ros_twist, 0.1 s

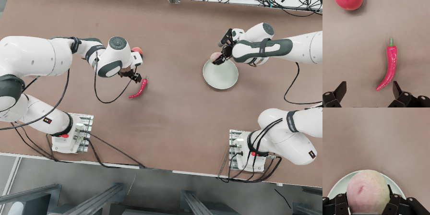R 481 -307 92, 5 41 -91, 87 -47 -16, 64. L 286 198 124, 1 1 -100, -30 -95 -1, 89. Camera -141 -15 1136, 26 2 -96, 9 -100 1

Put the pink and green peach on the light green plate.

right_twist: {linear: {x: 0.000, y: -0.016, z: -0.020}, angular: {x: 0.00, y: 0.00, z: 0.00}}
right_gripper: {position: 0.024}
left_twist: {linear: {x: -0.007, y: -0.036, z: -0.008}, angular: {x: 0.00, y: 0.00, z: 0.00}}
left_gripper: {position: 0.089}
